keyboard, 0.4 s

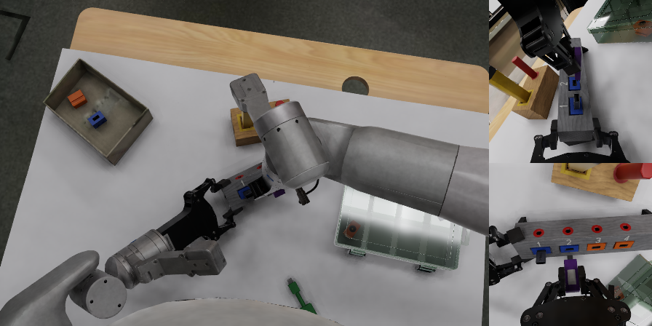R 49 854 182, -3 100 4, 90 1 43, 17. L -29 902 169, 71 36 60, 39 50 -77, 44. Camera 944, 0 97 25, 100 0 0

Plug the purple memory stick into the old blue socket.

R> a2 f1 w2 x17 L> x44
